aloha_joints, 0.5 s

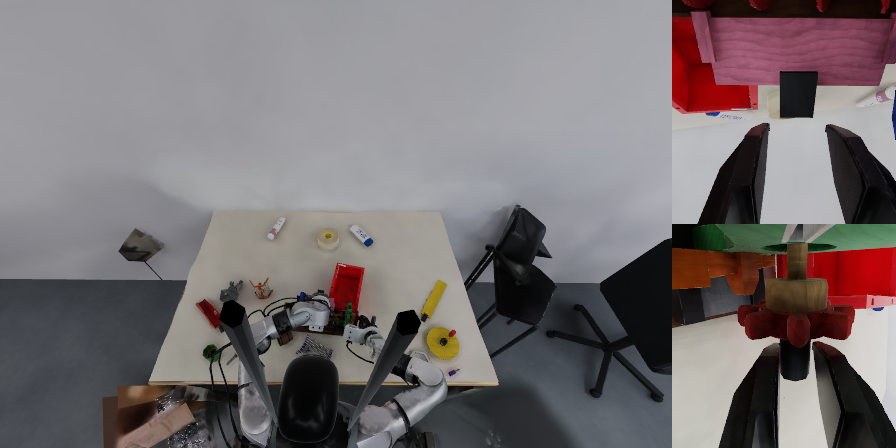R joints -75 -72 84 -25 29 38 -11, 348 -129 73, 78 24 -58, 62 -12 78, 16. L joints -100 36 -70 11 49 -28 -75, 388 26 161, 70 6 -71, 3 99 12, 33. Camera -49 -47 1061, 65 3 -76, 6 -100 1
[-1.753, 0.624, -1.220, 0.195, 0.851, -0.495, -1.311, 0.40, -1.307, -1.250, 1.458, -0.433, 0.515, 0.667, -0.188, 0.19]

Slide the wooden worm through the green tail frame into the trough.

[-1.753, 0.624, -1.220, 0.195, 0.851, -0.495, -1.311, 0.40, -1.313, -1.240, 1.454, -0.439, 0.525, 0.687, -0.192, 0.00]
